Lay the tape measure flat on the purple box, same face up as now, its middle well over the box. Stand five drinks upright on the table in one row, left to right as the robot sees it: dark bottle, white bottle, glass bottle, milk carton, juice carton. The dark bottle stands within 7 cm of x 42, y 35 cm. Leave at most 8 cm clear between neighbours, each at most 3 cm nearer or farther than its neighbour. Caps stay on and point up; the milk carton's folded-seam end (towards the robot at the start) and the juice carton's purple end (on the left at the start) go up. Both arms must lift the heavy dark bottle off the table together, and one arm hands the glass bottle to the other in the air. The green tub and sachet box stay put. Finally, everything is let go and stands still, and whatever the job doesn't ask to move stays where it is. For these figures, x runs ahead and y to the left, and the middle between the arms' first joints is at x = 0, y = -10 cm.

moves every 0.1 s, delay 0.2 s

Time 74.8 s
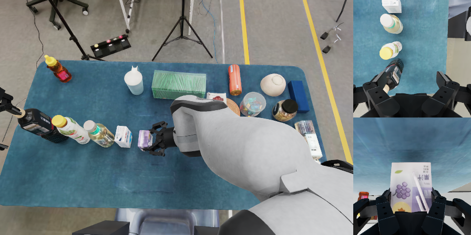C568 R467688296417555504494498400055e535555234 L391618284500600500493500400085e426542170

R488489513503502507490
R488489512503502507490
R488489512503502507490
R488489512503502507490
R488489512503502507490
R488489512503502507490
R490492511502502506490
R494496508501502504490
R497500504
R498503502
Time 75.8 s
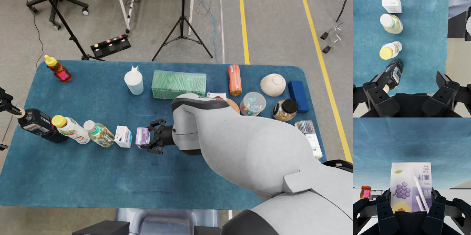C568 R464685299414551506493501400055e535555234 L391618284500600500493500400085e426542170

R497503501
R497503501
R497503501
R498503501
R498503501
R498503501
R498502501
R498502501
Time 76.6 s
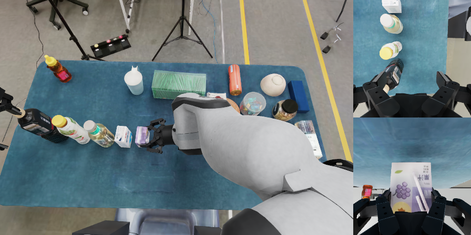C568 R464685299414550507492501400055e536555234 L391618284500600500493500400085e426542170

R499501501
hold
hold
hold
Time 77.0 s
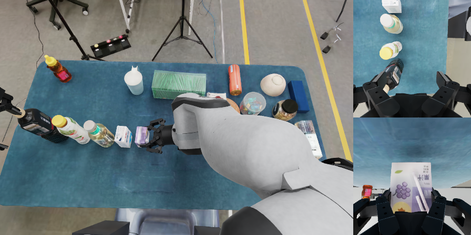C568 R464685299414550507492501400055e536556235 L391618284500600500493500400085e426542170

R498509502499499500490
R497517504
R497525504
R498530503
R499530502
R501527502
R502521503
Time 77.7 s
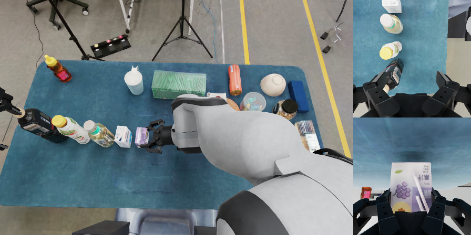C568 R463690300413549506493500400055e536559239 L391618284500600500493500400085e426542170

R502517504
R503512504
R503512503
R503512502500500497490
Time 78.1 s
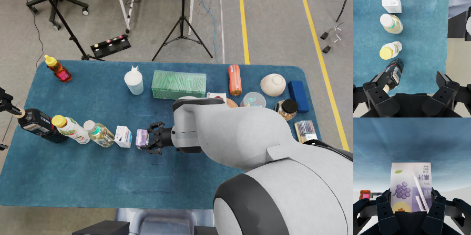C568 R462695300413548506493500400055e536563243 L391618284500600500493500400085e426542170

R503512502500500497490
R503512502500500497530
R503512502500500497530
R504512501500500497530
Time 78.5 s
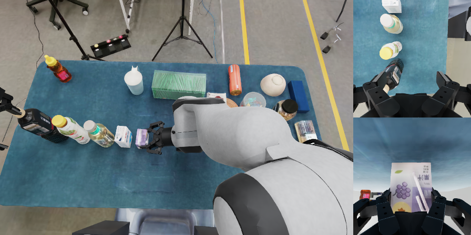C568 R462695300412548506493500400055e536563243 L391618284500600500493500400085e426542170

R504512501500500497522
R514496497500500497509
R524480493
R538464492
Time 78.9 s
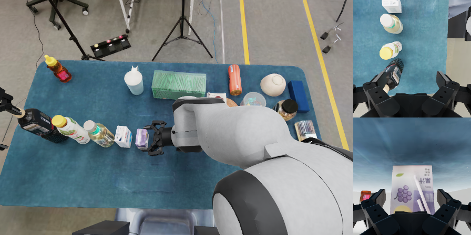C568 R462697300413548506493500400085e536564244 L391618284500600500493500400085e426542170

R548451488
R551436484498499497500
R549427481498499497500
R538428479498498497500
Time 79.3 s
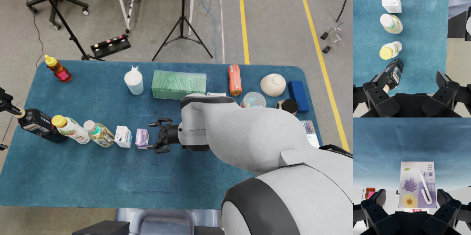C568 R470690302413548508492502400085e539559239 L391618284500600500493500400085e426542170

R529434478498498497500
R518457477497498496500
R512477478496498496500
R508493479496498497500
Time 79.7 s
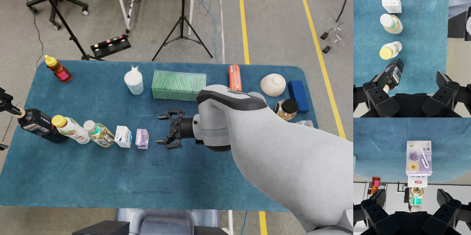C568 R480670303413548509491503400085e541549224 L391618284500600500493500400085e426542170

R506501481496498497500
R506503483496498497500
R506502485497498497500
R506501486497498497500
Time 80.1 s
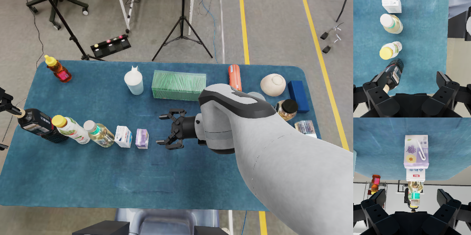C568 R481666301413548509491503400085e541546219 L391618284500600500493500400085e426542170

R506500487497498497500
R506500487497498497500
R506500487497498497500
R506500487497498497500
R505500487497498497500
R505499489497498498500
R503497491
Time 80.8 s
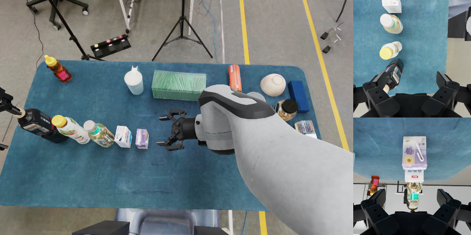C568 R481667300413549508492502400085e541546219 L391618284500600500493500400085e426542170

R502496493
R502496494
R502496494
R502496494
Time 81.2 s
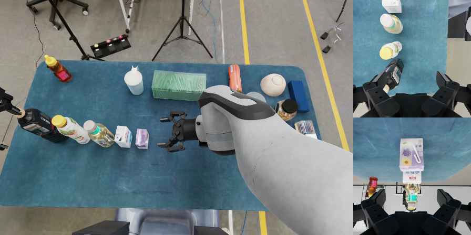C568 R482667299413550507493500400085e541546218 L391618284500600500493500400085e426542170

R502497495
R501497496
R500499498
hold
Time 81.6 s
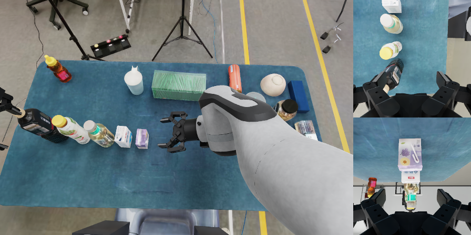C568 R483667298414550506493500400085e541545217 L391618284500600500493500400085e426542170

hold
R499501499
hold
hold
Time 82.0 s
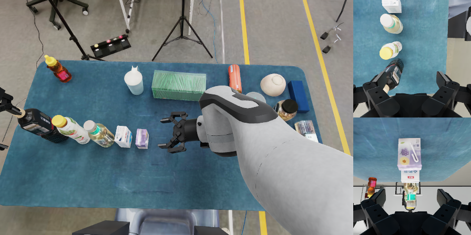C568 R483666297414550506493500400085e541545217 L391618284500600500493500400085e426542170

hold
hold
hold
hold
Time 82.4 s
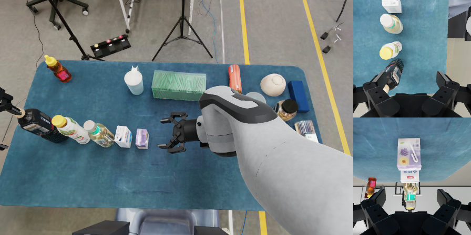C568 R483666297414550506493499400085e541545217 L391618284500600500493500400085e426542170

hold
hold
hold
hold
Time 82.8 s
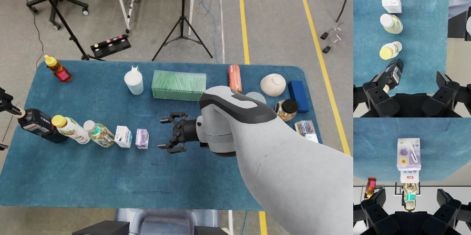C568 R483666297414550505493499400085e540545217 L391618284500600500493500400085e426542170

hold
hold
hold
hold
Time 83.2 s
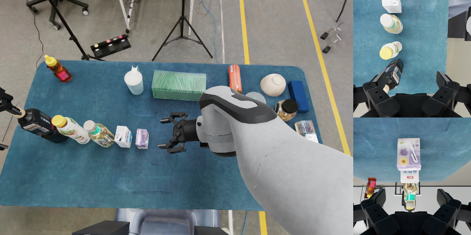C568 R483666297414550505493499400085e540545217 L391618284500600500493500400085e426542170

done
